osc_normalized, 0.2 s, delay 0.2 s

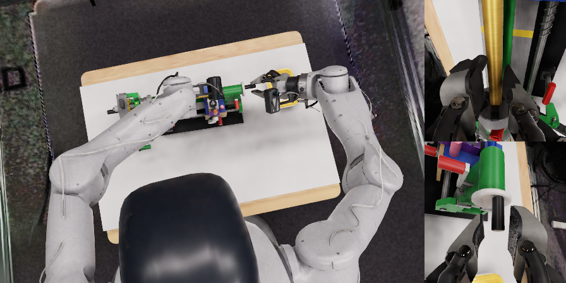R 476 -249 136, 28 85 -44, 87 -4 50, 25. L 485 -29 122, 26 -3 -97, -97 4 -26, 14. Camera 155 -49 1361, 14 -3 -99, -20 -98 0

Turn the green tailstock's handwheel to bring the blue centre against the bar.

[0.002, 0.000, -0.001, 0.000, 0.000, 0.000, 0.78, 0.000, 0.000, 0.000, 0.000, 0.000, 0.000, 1.00]
